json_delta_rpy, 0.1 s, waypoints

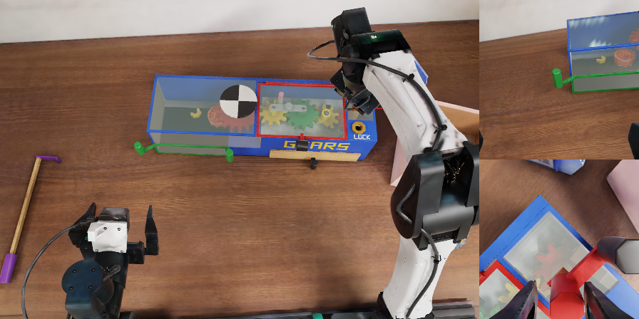R 451 -244 148, 23 -29 -93, -78 -63 0, 33. L 225 241 170, 96 -3 -29, -7 -99 -13, 99. Camera 28 23 885, 37 -1 -93, -5 -100 -1

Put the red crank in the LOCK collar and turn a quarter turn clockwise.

{"right": {"position": {"x": -3.7, "y": 2.0, "z": -5.9}, "rotation": {"roll": -0.1, "pitch": 0.6, "yaw": 0.5}, "grip": 0.33}, "left": {"position": {"x": 0.0, "y": 0.0, "z": 0.1}}}
